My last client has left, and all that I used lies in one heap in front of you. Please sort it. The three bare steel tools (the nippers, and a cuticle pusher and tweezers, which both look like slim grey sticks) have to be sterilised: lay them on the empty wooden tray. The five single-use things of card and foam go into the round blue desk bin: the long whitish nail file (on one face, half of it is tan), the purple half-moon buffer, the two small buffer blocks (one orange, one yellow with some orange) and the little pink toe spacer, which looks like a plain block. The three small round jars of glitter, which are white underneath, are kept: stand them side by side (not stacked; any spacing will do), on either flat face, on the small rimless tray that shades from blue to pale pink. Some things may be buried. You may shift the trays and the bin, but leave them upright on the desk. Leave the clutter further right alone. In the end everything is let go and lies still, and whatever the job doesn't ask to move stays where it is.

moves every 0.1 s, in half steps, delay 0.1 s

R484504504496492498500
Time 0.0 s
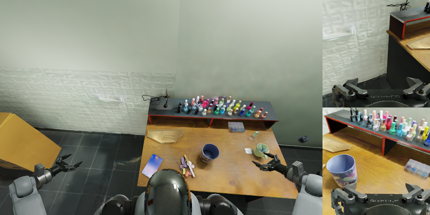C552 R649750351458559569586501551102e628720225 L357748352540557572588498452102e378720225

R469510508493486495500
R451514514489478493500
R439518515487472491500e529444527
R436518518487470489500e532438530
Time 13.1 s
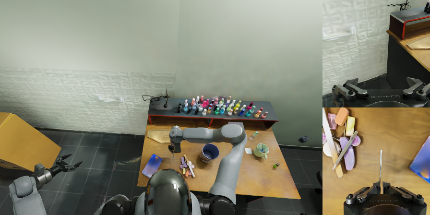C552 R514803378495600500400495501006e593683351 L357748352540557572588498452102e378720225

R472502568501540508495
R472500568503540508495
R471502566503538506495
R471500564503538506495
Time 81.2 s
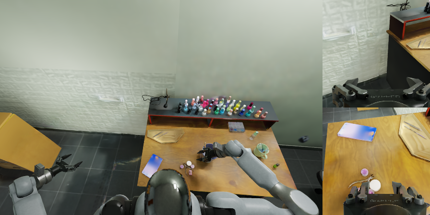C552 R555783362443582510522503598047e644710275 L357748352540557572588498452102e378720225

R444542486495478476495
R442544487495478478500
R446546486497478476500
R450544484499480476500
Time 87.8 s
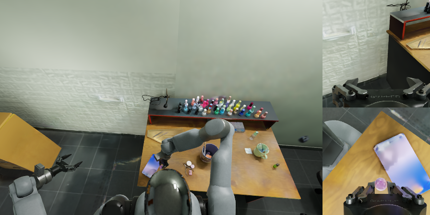C552 R487803348482597483444503583026e570669354 L357748352540557572588498452102e378720225

R429500492498480502490
R429504496500480502490e460546517
R433508496498482502490e470560518
R455506493496492504490
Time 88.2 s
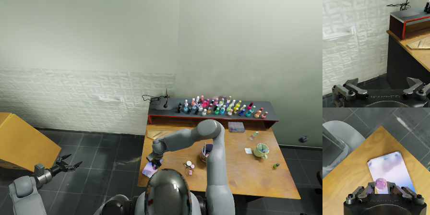C552 R476803347483597480433504574026e563675357 L357748352540557572588498452102e378720225

R470518498498494502490
R478530499500494500490
R477534497498494500490e493560511
R486522500e511560509
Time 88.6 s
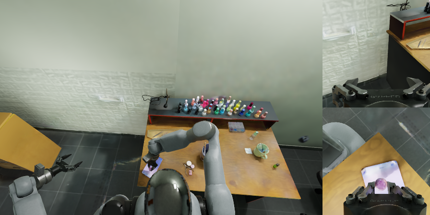C552 R469808346484596479428503570026e559683358 L357748352540557572588498452102e378720225

R490518499
R496516500
R498518500
R500516500e512538503
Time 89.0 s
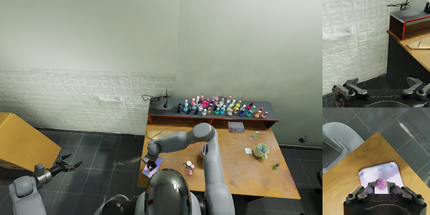C552 R468811346483596478429504570026e560691359 L357748352540557572588498452102e378720225

R498514500e516542502
R498512496
R498512500
R500512502
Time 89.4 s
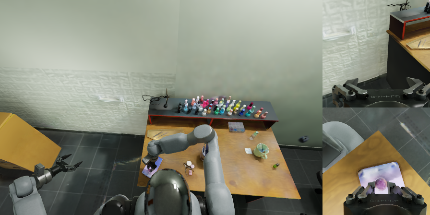C552 R468814345483596478429504570026e562697360 L357748352540557572588498452102e378720225

R500508504500500500519e508520499
R500504502500498500519e508518499
R498500500500500500517
R500500500500502500506
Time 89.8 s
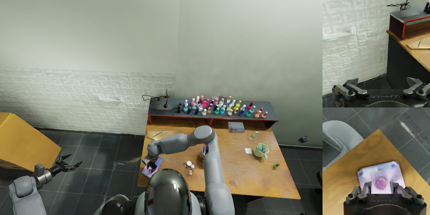C552 R468815346483596478428504570043e562699360 L357748352540557572588498452102e378720225

hold
hold
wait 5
R500472500
R500444502
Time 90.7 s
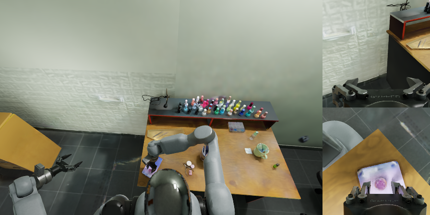C552 R468813345483596477429504570043e564698359 L357748352540557572588498452102e378720225

R521438508502508500500
R545450509502516500500e570482492
R565474504502520500500e583496486
R567490502502520500500
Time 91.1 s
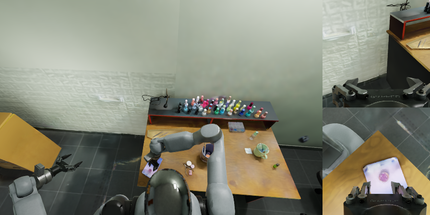C552 R475804347481596481436503577043e574694358 L357748352540557572588498452102e378720225

R570500500500520498500
R571500504500522498500
R571500504502522498500
R571498502502522498500e559474475
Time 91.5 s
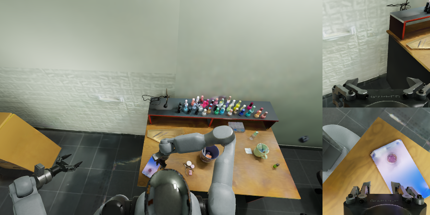C552 R489804348479597485449503586043e589693354 L357748352540557572588498452102e378720225

R570498500500522498500e553466474
R573498507502522496500
R573500505502522496500
R571500504502522498500e545460469
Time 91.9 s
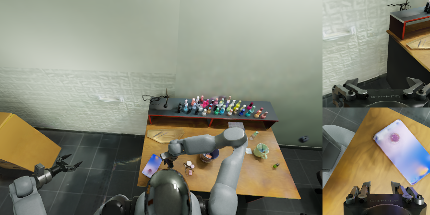C552 R503804349479597488464503593043e600688348 L357748352540557572588498452102e378720225

R571500506502522496500e542458467
R573500505502522496500
R571498506500522498500
R573498504500522498500
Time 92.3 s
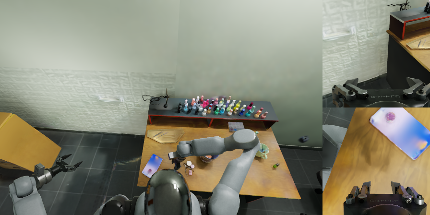C552 R517804351479597492480504598043e610682340 L357748352540557572588498452102e378720225

R571498506502524498500e539468457
R571500504500524496500e537468457
R571500506500522496500
R571500508502522498500
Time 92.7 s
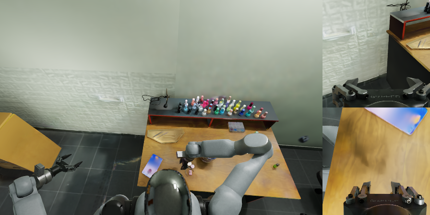C552 R531804352480598495496504600043e619678331 L357748352540557572588498452102e378720225

R571500506502522498500
R569498506500522498500e529476454
R543498505500514498500e506468479
R537502506500512498500
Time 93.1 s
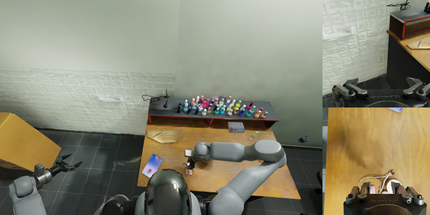C552 R543804353480598499511504599043e626677322 L357748352540557572588498452102e378720225

R539504504500512498500
R541504503500514498500
R529502505502510498500e493470495
R523504505500506498500e482462504
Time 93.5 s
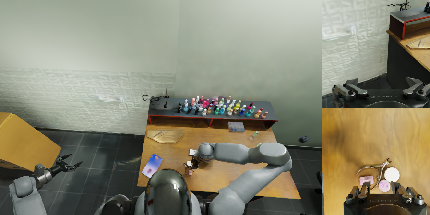C552 R550805354480598500520504598043e628674318 L357748352540557572588498452102e378720225

R525504503500504498500
R521506506500506498500
R517504504e483472506
R515504504502504500500e473462513
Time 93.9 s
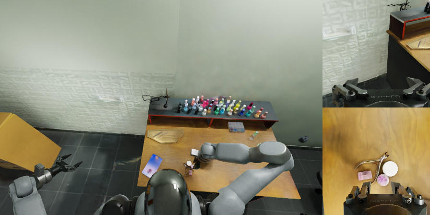C552 R553805354481598500522504597043e627671318 L357748352540557572588498452102e378720225

R519502504
R516504502500504498500
R512502503e477474513
R508502503e468464518
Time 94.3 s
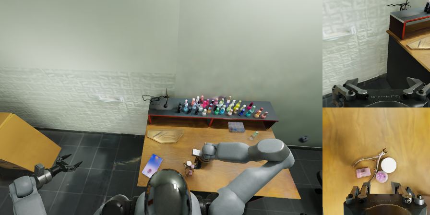C552 R555806354481598501525504597043e623666320 L357748352540557572588498452102e378720225

R511500505
R506500503
R502500504
hold
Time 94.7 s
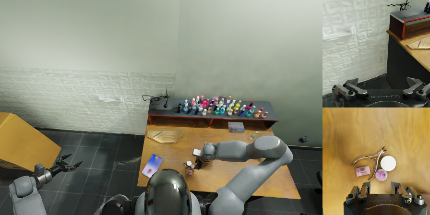C552 R556806354482598501525504597043e620662322 L357748352540557572588498452102e378720225

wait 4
R492510503500494500500
R483520508500488500500
R482536504500490500500e459508549
R486546504e462514551
R496540496
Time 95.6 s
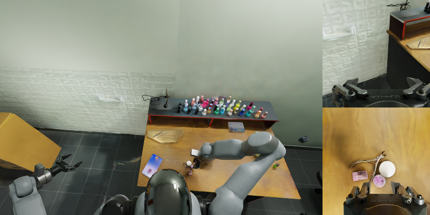C552 R553812356481598501519503598043e615664328 L357748352540557572588498452102e378720225

R498530496
R496516498498498500460
R498506498498498500460e491502509
R498500500500500500467
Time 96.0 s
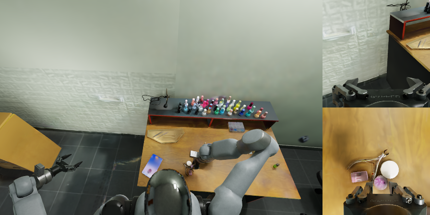C552 R553816356482598500518504598029e613666332 L357748352540557572588498452102e378720225

R500500498500500500472
R500500498500500500472
R500500498500500500472
R500474498
R500446500
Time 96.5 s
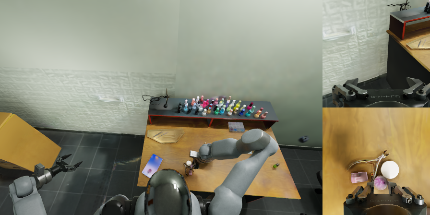C552 R553815356482598500518504598029e612665332 L357748352540557572588498452102e378720225

R498432502
R500432502
R500458500e495464478
R500486502e491482495
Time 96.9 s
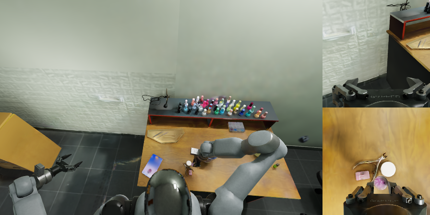C552 R552802356481598500519503598029e613657326 L357748352540557572588498452102e378720225

hold
hold
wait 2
R476500501500492500490
R454498501500484500490
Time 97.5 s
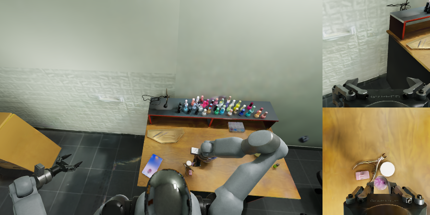C552 R551803356482598500517503599029e611655327 L357748352540557572588498452102e378720225

R436498502500478502490
R432500502500476504490
R430502502500476504490
R432502504500476502490e444500541
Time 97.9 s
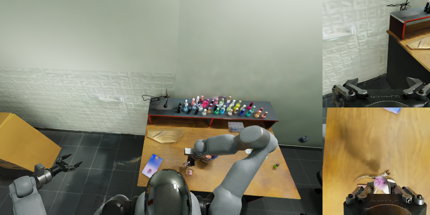C552 R538802356480598497501503600029e603655333 L357748352540557572588498452102e378720225

R430500504500474502490e442502539
R430500504500474502490
R430500504498476502490
R430500504498476502490
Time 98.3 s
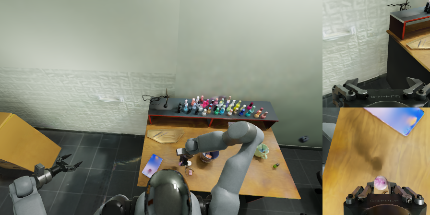C552 R524802356480598493483504599029e592656341 L357748352540557572588498452102e378720225

R430500506500476504490
R430500504500476504490e469524528
R432500502500476502490e473532527
R428500502500478502490
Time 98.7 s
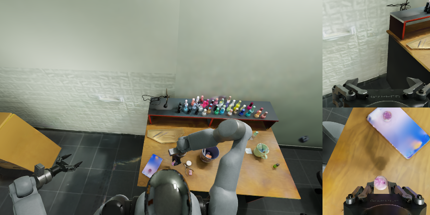C552 R511802356480597489466504594029e584659346 L357748352540557572588498452102e378720225

R428500504498478504490
R428500504498476504490e471538526
R430500508500476502490e477546527
R424500503498478504490
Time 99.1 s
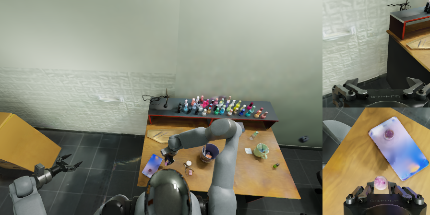C552 R497802356480597485451504587029e576665351 L357748352540557572588498452102e378720225

R426500505498478504490
R430500506498476502490e466548522
R430502506500476502490e475562523
R426504505498480504490
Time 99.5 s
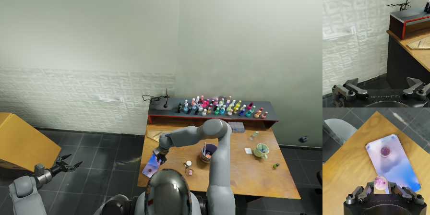C552 R483802356482596481436504577029e569672355 L357748352540557572588498452102e378720225

R454504501498488502490
R470518505500492502490e495554513
R478530503500494500490e506570513
R473532495496496502490
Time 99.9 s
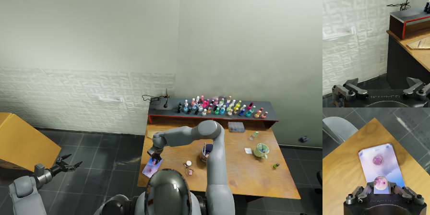C552 R476804356483596479430503572029e565680357 L357748352540557572588498452102e378720225

R482520500
R492518503e507544505
R498518502e517550504
R498518498
